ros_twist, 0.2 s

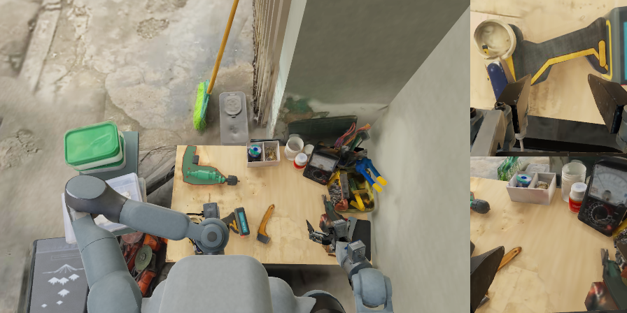R 303 -322 227, 79 24 -57, 29 -96 -1, 101. L 277 42 152, 25 2 -97, 12 -99 1, 53. Camera 57 -23 1326, 39 -1 -92, -1 -100 0

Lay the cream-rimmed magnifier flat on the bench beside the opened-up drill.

right_twist: {linear: {x: 0.000, y: 0.000, z: 0.000}, angular: {x: 0.00, y: 0.00, z: 0.00}}
right_gripper: {position: 0.101}
left_twist: {linear: {x: -0.069, y: 0.222, z: -0.009}, angular: {x: 0.01, y: 0.13, z: 0.71}}
left_gripper: {position: 0.054}
